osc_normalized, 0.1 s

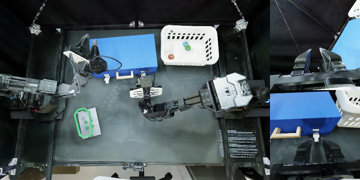R 105 -36 40, 85 6 -53, 7 -100 0, 29. L 197 175 283, 96 -26 -8, -21 -52 -82, 30. Camera -136 -5 860, 22 2 -98, -1 -100 -2

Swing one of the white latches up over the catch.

[0.000, -0.001, -0.002, 0.000, 0.000, 0.000, 0.24, 0.000, 0.000, 0.000, 0.000, 0.000, 0.000, 0.01]
